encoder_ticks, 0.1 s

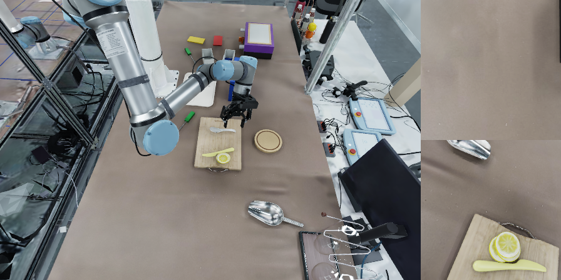R joints 51 -67 106 -123 107 108, 491 -475 171, -12 -46 -88, -92 -28 27, 88. L joints -90 -85 -96 -96 -134 -3, 476 835 242, 7 4 -100, -3 -100 -4, 87. Camera 419 -1121 994, -3 57 -82, 100 7 1
2623,1285,3249,651,3264,3272,88,1020,1079,957,960,528,2015,87

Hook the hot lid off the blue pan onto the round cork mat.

2511,1338,3227,582,3267,3532,88,1020,1079,957,960,528,2015,87
